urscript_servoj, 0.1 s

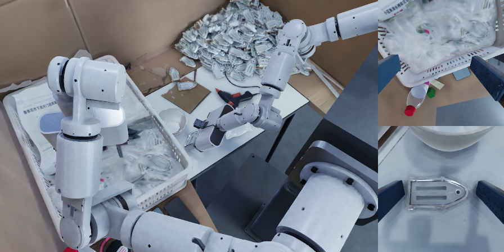R joints -37 115 143 63 29 -65 -73, 422 61 19, 53 15 -84, 27 -96 0, 93. L joints -155 -73 127 -100 -60 132 -17, 463 387 317, 9 0 -100, -64 -76 -6, 93. Camera 83 498 985, 34 -41 -85, -77 -64 0
servoj([-0.6381, 2.0014, 2.4910, 1.1009, 0.5044, -1.1308, -1.2733]) # right
rq_move(1) # right
servoj([-2.7047, -1.2754, 2.2233, -1.7405, -1.0439, 2.3076, -0.2913]) # left
rq_move(2) # left

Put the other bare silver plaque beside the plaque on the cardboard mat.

servoj([-0.6418, 2.0000, 2.4903, 1.0933, 0.5018, -1.1207, -1.2799]) # right
rq_move(66) # right
servoj([-2.7035, -1.2687, 2.2201, -1.7398, -1.0447, 2.3071, -0.2843]) # left
rq_move(1) # left
